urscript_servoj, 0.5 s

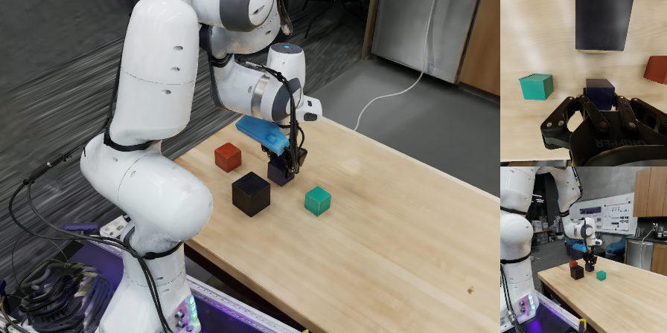R joints -11 15 8 -142 -7 158 19, 473 -20 39, -1 0 -100, 28 96 0, 50. Camera -515 -486 969, 67 37 -64, 49 -87 0
servoj([-0.1961, 0.2586, 0.1359, -2.4770, -0.1136, 2.7598, 0.3241])
rq_move(112)

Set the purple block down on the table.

servoj([-0.1837, 0.2986, 0.1280, -2.4595, -0.1263, 2.7961, 0.3535])
rq_move(226)
